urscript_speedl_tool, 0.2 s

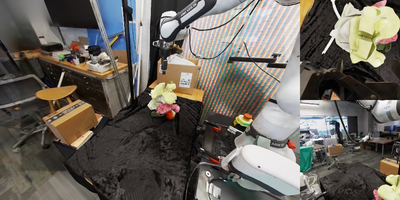R 102 290 781, 0 100 3, -1 3 -100, 88. Camera 616, 1 57 82, 100 -2 0

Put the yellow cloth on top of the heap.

speedl(in_tool([0.000, 0.000, 0.002, -0.01, 0.02, -0.01]), a=5)
rq_move(0)
